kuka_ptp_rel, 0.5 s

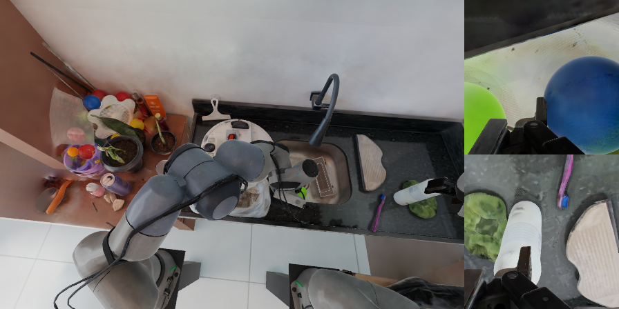R joints -13 -32 -31 -145 -15 127 -15, 311 -612 287, 16 -6 -98, 33 94 0, 75. L joints -35 56 -19 -94 38 140 -63, 412 -193 -100, 7 11 -99, 23 97 12, 67. Camera 66 18 949, 44 5 -90, 10 -99 0

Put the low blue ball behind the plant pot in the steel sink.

R: GRIP(75.3)
L: PTP_REL {A1 -0.01, A2 -0.15, A3 0.03, A4 -0.08, A5 -0.13, A6 -0.02, A7 0.08}
L: GRIP(55.1)
